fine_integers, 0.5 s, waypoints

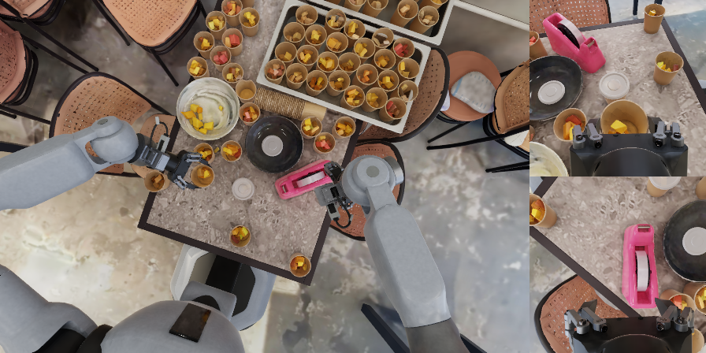R 498 -245 200, -1 1 -100, 75 66 0, 88. L 407 123 162, -8 -57 -82, -99 16 -2, 69. Camera 424 -63 1053, 5 1 -100, 31 -95 0
49850,-24485,20029,-12932,-28525,-43,8828,40738,12313,16160,17035,-20051,5570,6860

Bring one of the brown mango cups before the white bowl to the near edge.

49851,-24478,20021,-12939,-28518,-50,8980,25954,4623,8450,9089,-23336,3148,6124
